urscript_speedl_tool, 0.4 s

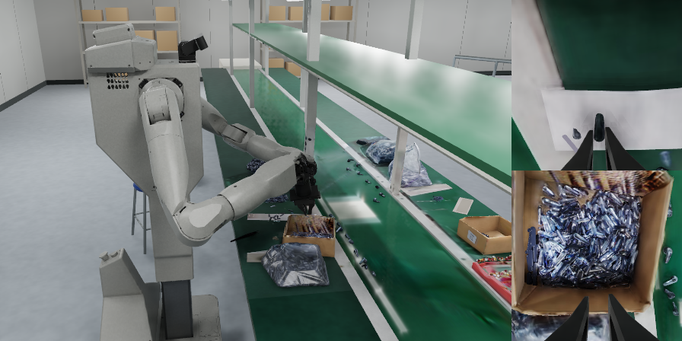R 193 723 1534, 23 95 20, 97 -22 -7, 16. L 225 857 1805, 0 100 0, -100 0 5, 10. Camera 875, 0 34 94, 100 0 0

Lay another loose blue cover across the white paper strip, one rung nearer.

speedl(in_tool([0.000, 0.000, 0.000, 0.00, 0.00, 0.00]), a=5) # right
rq_move(211) # right
speedl(in_tool([-0.004, 0.006, -0.028, 0.00, 0.00, 0.11]), a=5) # left
rq_move(193) # left
